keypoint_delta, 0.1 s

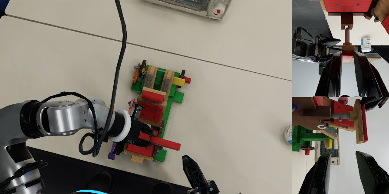R 93 654 26, -44 -1 90, 1 -100 -1, 31. L 11 616 70, 68 72 -18, 26 0 97, 15. Camera 808, 0 97 26, 100 0 0

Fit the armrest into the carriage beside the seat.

R500500500500505500500496500 L499508499496500486504499515
